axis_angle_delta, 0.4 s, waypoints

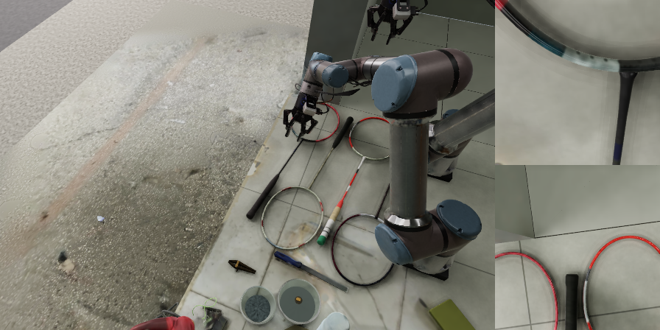R 334 -300 403, 0 0 -100, -99 15 0, 44. L 533 -71 64, 8 57 -82, -99 15 0, 45. Camera 357 816 1007, 24 -57 -79, -92 -39 0

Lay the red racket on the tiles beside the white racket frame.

right position: 0.0 0.0 0.0; rotation: 0.14 0.99 -0.07 0.1; gripper: 4.4
left position: 5.2 1.1 4.7; rotation: -0.99 0.15 0.01 13.6; gripper: 4.4
